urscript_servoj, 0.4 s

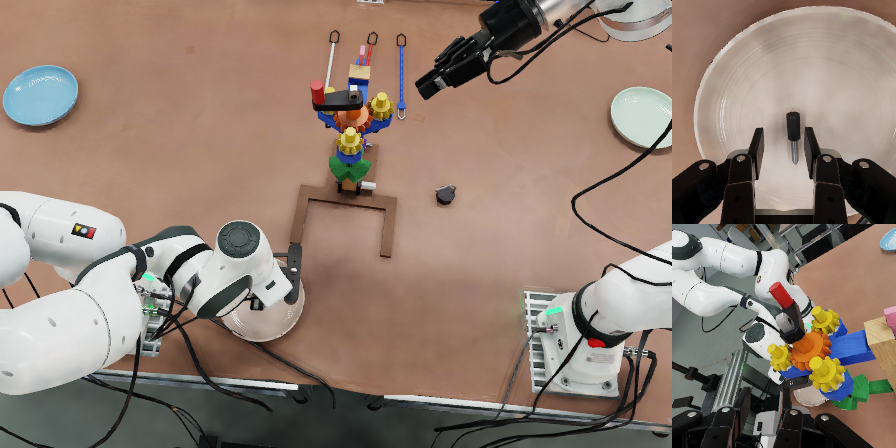R joints 29 -27 6 -127 62 98 -53, 218 -86 535, -43 74 -52, 80 5 -60, 31. L joints -7 -37 -100 -161 -73 144 48, 18 197 38, 4 1 -100, -100 -3 -4, 37. Camera -283 21 1153, 39 2 -92, 8 -100 1
servoj([0.5114, -0.4734, 0.1033, -2.2169, 1.0778, 1.7099, -0.9255]) # right
rq_move(166) # right
servoj([-0.1225, -0.6450, -1.7399, -2.8185, -1.2776, 2.5107, 0.8365]) # left
rq_move(148) # left

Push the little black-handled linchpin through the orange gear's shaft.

rq_move(168) # right
servoj([-0.0262, -0.6250, -1.8331, -2.7920, -1.3654, 2.5239, 0.9225]) # left
rq_move(149) # left
